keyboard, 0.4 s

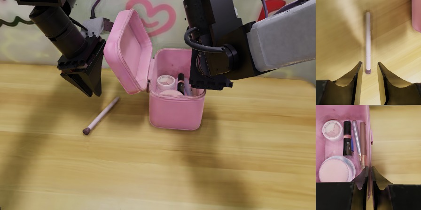R 107 352 470, 9 57 82, 99 0 -11, 5. L -141 389 480, 43 90 11, 84 -35 -40, 24. Camera 458, 1 67 74, 100 -1 0

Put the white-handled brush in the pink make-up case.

R> x5 L> w1 x1
